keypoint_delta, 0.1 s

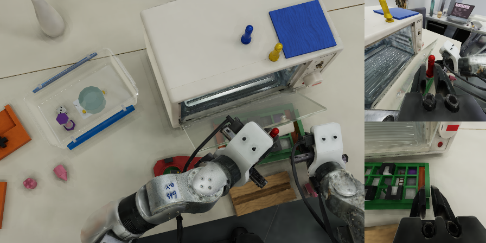R 241 793 177, -16 63 76, 98 0 21, 9. L 150 670 153, 72 39 57, 65 -8 -76, 10. Camera 819, 0 97 26, 100 0 0

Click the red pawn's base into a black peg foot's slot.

R500500500509500501492500498 L498493508493505507505505491
